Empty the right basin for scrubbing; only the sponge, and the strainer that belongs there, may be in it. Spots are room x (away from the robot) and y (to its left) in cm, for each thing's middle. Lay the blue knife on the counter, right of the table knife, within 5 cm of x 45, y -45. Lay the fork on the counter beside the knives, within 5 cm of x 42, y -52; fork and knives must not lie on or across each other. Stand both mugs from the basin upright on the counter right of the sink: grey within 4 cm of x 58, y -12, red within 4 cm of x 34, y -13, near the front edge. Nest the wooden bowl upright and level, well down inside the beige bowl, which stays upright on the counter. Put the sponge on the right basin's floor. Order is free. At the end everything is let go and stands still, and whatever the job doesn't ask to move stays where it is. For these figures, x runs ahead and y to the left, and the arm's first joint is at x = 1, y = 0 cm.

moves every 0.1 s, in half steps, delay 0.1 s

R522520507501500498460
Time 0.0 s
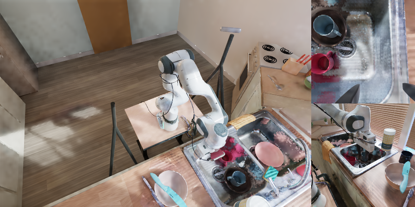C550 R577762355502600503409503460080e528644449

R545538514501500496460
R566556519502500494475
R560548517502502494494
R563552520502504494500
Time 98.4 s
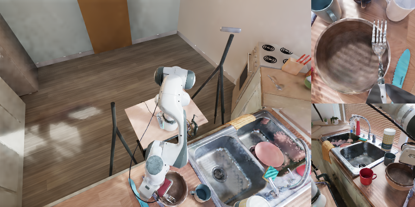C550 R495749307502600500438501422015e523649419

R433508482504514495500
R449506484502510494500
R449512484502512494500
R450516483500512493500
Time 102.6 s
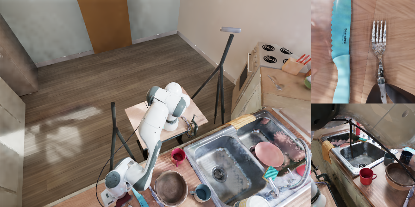C550 R448780304500600500417500444015e511667393

R498502503500500500521
R498500503500500500512
R497494500
R499492502
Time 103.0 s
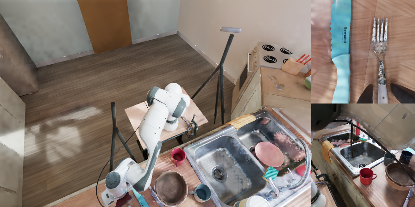C550 R448782304500600501417500444034e511667393

R499492502
R500492500
R502492501
R503494500
R503494500
R503494500
R502494501
R502494501
R502496501
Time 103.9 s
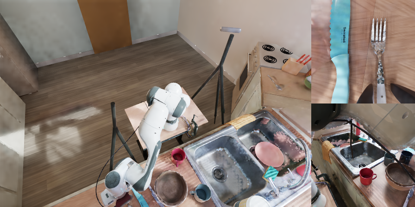C550 R447781304500600500417500444034e511667393

hold
R502502504
R502502504
R502502504
R502502504
R502502504
R502502504
R502502504
R502502504
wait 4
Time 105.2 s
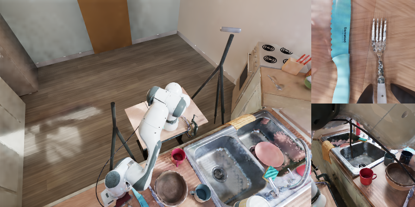C550 R447781304500600500417500444034e511667393

R500470500500500500540
R500438500500500500540
R526404509498504499528
R548380516497508500508
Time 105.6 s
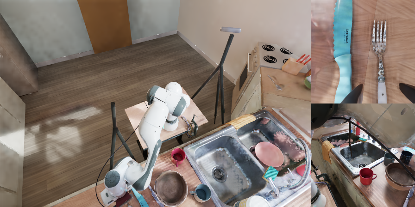C550 R448778304501600500417501444071e512665395

R579380532495514504500
R604392545496520505500
R610418553496520505500
R604438555496518505500
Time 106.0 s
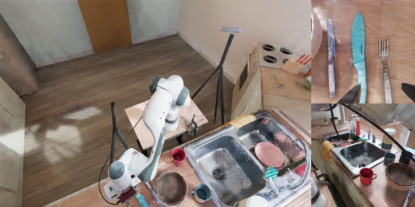C550 R459761306502600496415500448076e516657405

R589450552496518505500
R554468538496514505500
R549468532495514506500
R550466527492516507500
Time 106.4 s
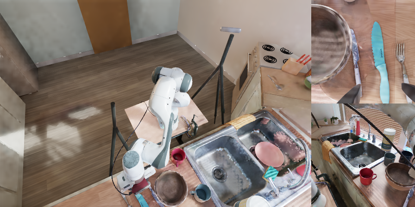C550 R474753312503600496412501453076e519650419

R561460526492518507500
R552466517492514507500
R558464516492514507500
R561466518491514508500
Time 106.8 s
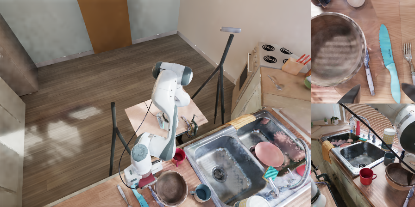C550 R483748316503600494409500458076e521647428

R570464520490516507500
R555472514491514506500
R560474513491514506500
R563478512490516507500
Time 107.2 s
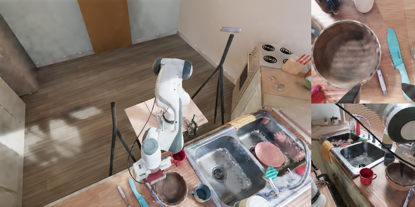C550 R493744319503600492407500462076e521645436

R574482511490518507500
R560486507490514507500
R564490505491514506500
R565494504489516504500
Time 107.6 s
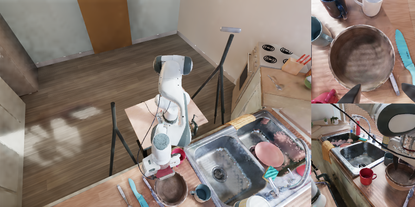C550 R505743322502600490406499467076e522645442

R576496502488518506500
R558496499490514507500
R563498500490514507500
R567498498489514504500
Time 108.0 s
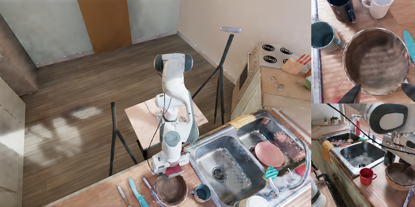C550 R516743323502599488404498472076e523644446

R577500498488516503500
R560498497489514504500
R564500495489514504500
R568500496488516503500
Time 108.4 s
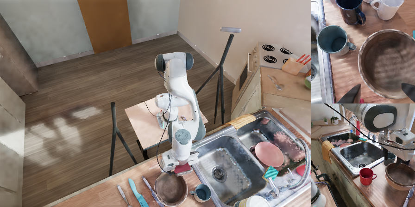C550 R527745325502599487403498477076e525644447

R579502494488516503500
R562500494488514503500
R564500495488514503500
R566500495488514503500
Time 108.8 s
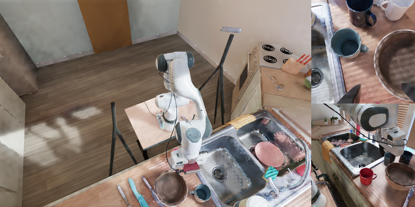C550 R539746326501599484402498482076e526644448

R578502493488516503500
R562498494488514503500
R568500493488514503500
R572502491487514500500
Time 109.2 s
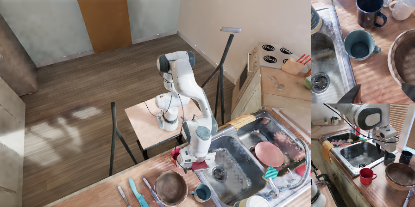C550 R550748327500598482401498487076e528644448

R583504490487516500500
R564504488489512502500
R570506487489512502500
R575510484488514499500
